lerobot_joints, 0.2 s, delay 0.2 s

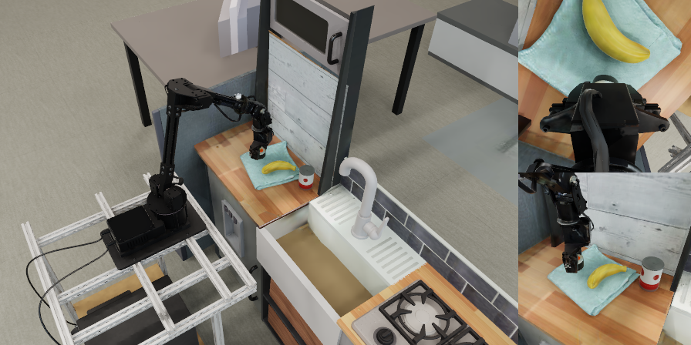R joints 12 15 21 1 51 71, 315 67 51, 3 1 -100, -87 -50 -3, 33. Camera -223 -788 945, 38 61 -70, 84 -54 0
{"j1.pos": 12.3, "j2.pos": 15.4, "j3.pos": 20.6, "j4.pos": 1.2, "j5.pos": 51.1, "j6.pos": 71.0, "grip.pos": 66}

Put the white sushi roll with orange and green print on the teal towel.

{"j1.pos": 12.7, "j2.pos": 17.9, "j3.pos": 21.6, "j4.pos": 0.9, "j5.pos": 48.6, "j6.pos": 71.6, "grip.pos": 54}
